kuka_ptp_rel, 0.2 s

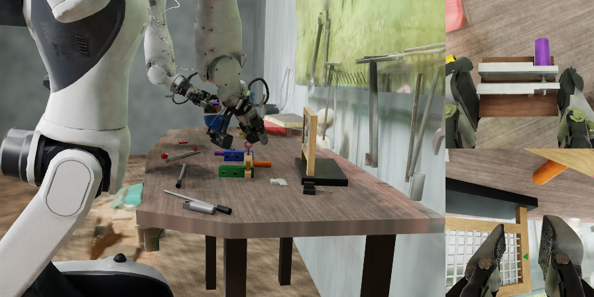R joints 33 -89 -62 -108 -105 -22 20, 436 -30 99, 51 25 -82, -38 92 4, 32. L joints -52 -28 122 -113 0 6 54, 336 414 140, 82 -31 -48, -38 -92 -5, 70. Camera 214 -1083 336, 10 97 -24, 99 -11 0

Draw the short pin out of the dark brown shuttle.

R: PTP_REL {A1 5.11, A2 -3.34, A3 0.78, A4 -1.78, A5 -7.92, A6 3.92, A7 -5.18}
R: GRIP(27.8)
L: PTP_REL {A1 3.67, A2 -2.46, A3 -6.28, A4 0.17, A5 7.89, A6 2.47, A7 -1.69}
L: GRIP(29.3)
